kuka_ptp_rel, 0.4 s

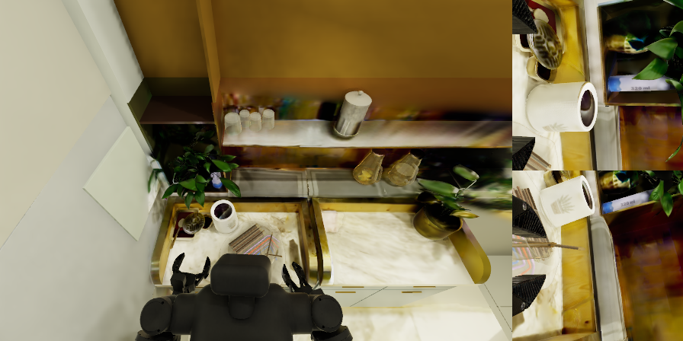R joints 76 -21 -1 -135 -19 -26 8, 220 -190 179, 93 32 -16, 29 -94 -21, 41. L joints 71 13 8 -148 9 -4 0, 273 232 196, 96 -14 -24, -15 -99 -3, 105. Camera -99 -36 1255, 63 -1 -77, -1 -100 0

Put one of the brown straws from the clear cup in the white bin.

R: PTP_REL {A1 -1.18, A2 -1.83, A3 2.15, A4 1.67, A5 -0.30, A6 -1.82, A7 -0.70}
R: GRIP(40.0)
